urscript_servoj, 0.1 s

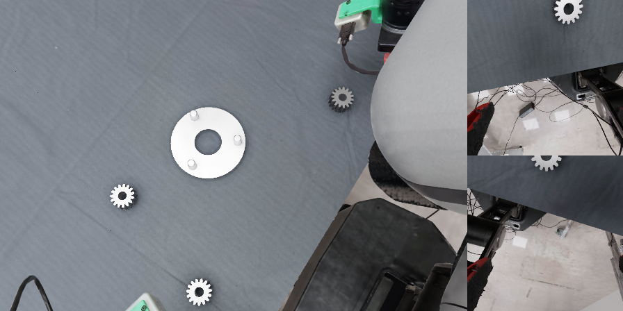R joints 32 123 -24 8 -88 82, 151 -244 170, -33 2 -95, 28 -95 -12, 98. L joints -35 115 -21 0 87 -81, 171 265 174, -15 -6 -99, -24 -97 9, 98. Camera 200 150 708, 14 -22 -96, -84 -54 0
servoj([0.5616, 2.1391, -0.4190, 0.1419, -1.5394, 1.4369]) # right
rq_move(1) # right
servoj([-0.6060, 2.0158, -0.3604, -0.0052, 1.5100, -1.4134]) # left
rq_move(0) # left

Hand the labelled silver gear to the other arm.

servoj([-0.5305, 2.0113, -0.3801, 0.0876, 1.4794, -1.2798]) # left
